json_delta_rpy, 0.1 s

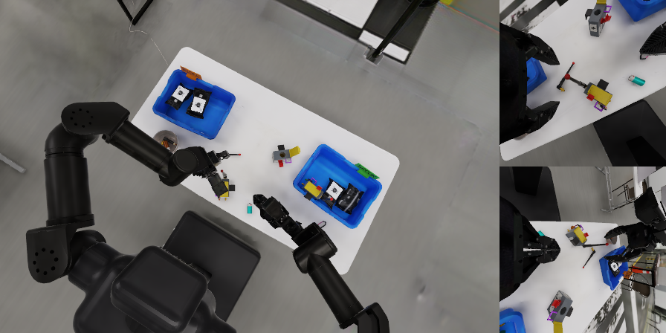R 349 -75 121, 15 69 -70, 98 -22 0, 0. L 387 145 127, 19 4 -98, -86 48 -15, 90. Camera 292 -82 1152, 15 9 -98, 52 -85 0

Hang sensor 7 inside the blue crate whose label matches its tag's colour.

{"left": {"position": {"x": -5.3, "y": -7.2, "z": -1.0}, "rotation": {"roll": 1.2, "pitch": 0.6, "yaw": -4.0}, "grip": 0.86}}
